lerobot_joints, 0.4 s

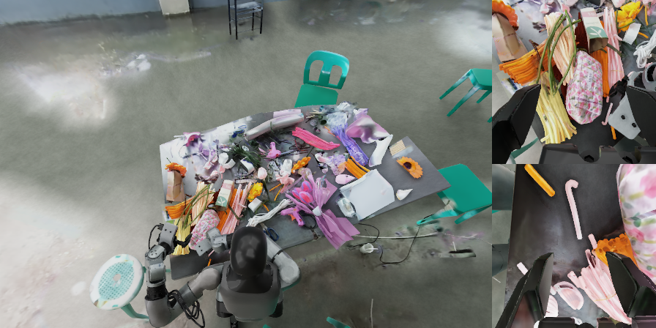R joints -109 26 79 33 14 63 66, 152 165 65, -1 5 -100, 82 57 2, 49. L joints 60 57 108 -32 -83 64 -46, 152 288 256, 75 -27 -60, -32 -95 3, 82. Camera -109 14 1199, 54 3 -84, 6 -100 0
{"right_j1.pos": -108.6, "right_j2.pos": 26.0, "right_j3.pos": 78.6, "right_j4.pos": 33.2, "right_j5.pos": 14.0, "right_j6.pos": 63.5, "right_j7.pos": 66.0, "right_grip.pos": 60, "left_j1.pos": 60.4, "left_j2.pos": 57.1, "left_j3.pos": 108.3, "left_j4.pos": -32.1, "left_j5.pos": -82.6, "left_j6.pos": 63.9, "left_j7.pos": -45.8, "left_grip.pos": 100}

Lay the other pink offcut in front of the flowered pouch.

{"right_j1.pos": -99.5, "right_j2.pos": 9.7, "right_j3.pos": 68.9, "right_j4.pos": 15.6, "right_j5.pos": 16.1, "right_j6.pos": 78.8, "right_j7.pos": 58.7, "right_grip.pos": 88, "left_j1.pos": 60.4, "left_j2.pos": 57.1, "left_j3.pos": 108.3, "left_j4.pos": -32.1, "left_j5.pos": -82.6, "left_j6.pos": 63.9, "left_j7.pos": -45.8, "left_grip.pos": 100}
